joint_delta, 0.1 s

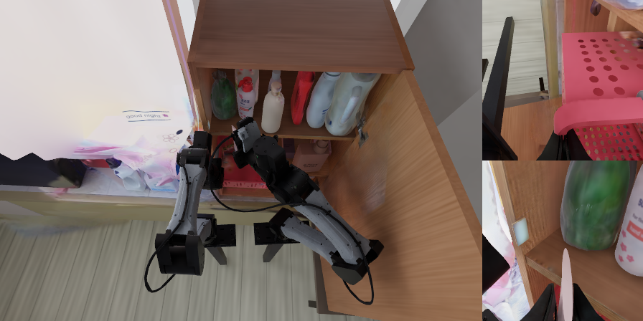R joints 43 39 55 -32 11 2, 216 15 334, 83 49 -27, 52 -85 3, 12. L joints -5 58 51 -72 15 -90, 168 78 132, 15 -28 -95, 98 -9 18, 3. Camera -196 11 972, 46 -1 -89, -5 -100 -1

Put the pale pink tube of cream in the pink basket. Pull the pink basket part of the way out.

R492487454572473491493 L490511524416524492497
